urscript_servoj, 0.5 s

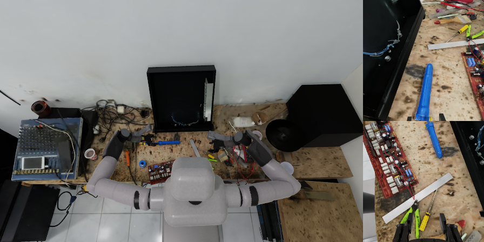R joints 21 66 -25 -123 25 50 58, 339 -137 191, 15 55 -82, 97 -26 0, 46. L joints -40 64 57 -81 -33 5 -60, 439 240 90, 17 -68 -71, -97 -23 0, 49. Camera -112 46 1345, 49 0 -87, -2 -100 -2
servoj([0.3708, 1.1547, -0.4410, -2.1473, 0.4392, 0.8666, 1.0200]) # right
rq_move(89) # right
servoj([-0.6963, 1.1125, 1.0034, -1.4075, -0.5691, 0.0941, -1.0517]) # left
rq_move(77) # left

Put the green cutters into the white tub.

rq_move(87) # right
servoj([-0.6332, 1.3328, 0.9396, -1.5234, -0.7294, 0.1584, -0.9744]) # left
rq_move(74) # left
